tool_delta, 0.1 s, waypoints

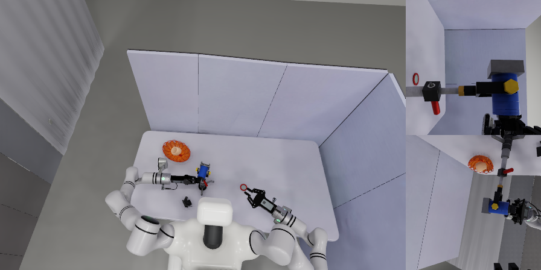R 220 1065 330, -80 1 61, -59 19 -78, 14. L -2 1158 414, 100 1 -5, 0 -100 -1, 23. Camera 1399, 2 86 50, 100 -2 0

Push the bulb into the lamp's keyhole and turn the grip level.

R501500500500500500501 L505501502499502500488
